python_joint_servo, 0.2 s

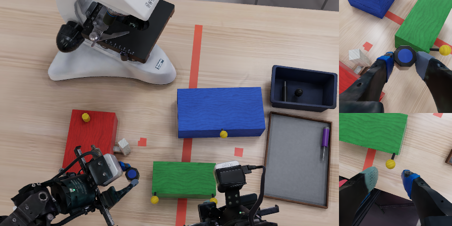R joints -20 31 -37 124 16 -30 -58, 156 -68 107, 39 21 -90, 30 -95 -9, 34. L joints 20 -49 25 97 -17 -25 -3, 198 104 94, 45 -69 -56, -84 -55 0, 26. Camera 37 13 890, 35 3 -94, 9 -100 0
right.servo_j([-0.347, 0.549, -0.648, 2.157, 0.284, -0.515, -1.012])
right.gripper.move(0.034)
left.servo_j([0.344, -0.859, 0.437, 1.691, -0.302, -0.431, -0.055])
left.gripper.move(0.026)

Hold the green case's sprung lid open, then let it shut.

right.servo_j([-0.349, 0.546, -0.649, 2.155, 0.280, -0.518, -1.025])
left.servo_j([0.345, -0.859, 0.440, 1.687, -0.300, -0.428, -0.062])
left.gripper.move(0.015)
